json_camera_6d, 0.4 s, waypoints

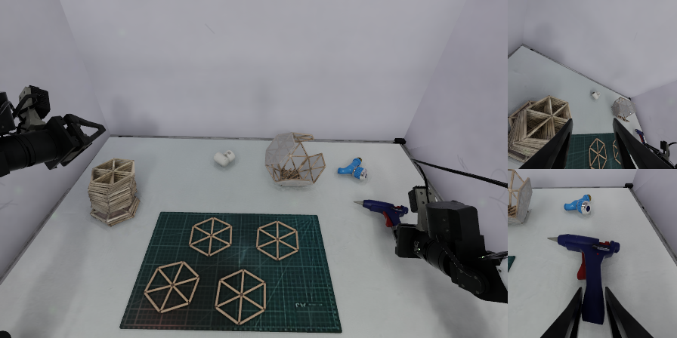R 357 151 648, 3 -5 100, 100 4 -3, 30. L -349 -72 581, 35 -30 89, 78 -43 -45, 56. Camera 589, 2 -76 -65
{"right": {"position": [0.357, 0.151, 0.648], "rotation": [0.036, -0.998, -0.056, 0.999, 0.038, -0.029], "gripper": 0.030}, "left": {"position": [-0.349, -0.072, 0.581], "rotation": [-0.523, -0.849, -0.083, 0.777, -0.435, -0.455], "gripper": 0.056}}

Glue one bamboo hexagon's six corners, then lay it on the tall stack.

{"right": {"position": [0.275, 0.126, 0.607], "rotation": [-0.223, -0.957, -0.186, 0.962, -0.247, 0.117], "gripper": 0.000}, "left": {"position": [-0.320, -0.019, 0.566], "rotation": [-0.115, -0.984, -0.139, 0.794, -0.007, -0.608], "gripper": 0.020}}
